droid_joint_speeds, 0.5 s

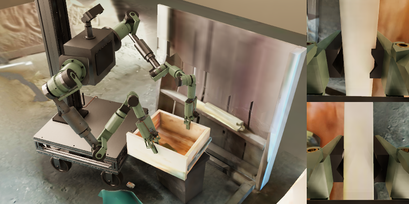R joints 126 -93 -106 -110 -3 120 44, 427 -217 487, 45 -10 -89, -23 -97 0, 21. L joints 23 109 -61 -45 -28 102 -39, 538 75 464, 1 0 -100, -23 -97 0, 20. Camera 858 -1476 1714, -28 78 -56, 94 34 0

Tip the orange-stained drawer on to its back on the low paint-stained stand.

[0.07, 0.01, 0.04, -0.03, 0.05, 0.10, -0.06, 1.00, -0.01, -0.02, -0.02, -0.08, -0.01, 0.10, -0.05, 1.00]
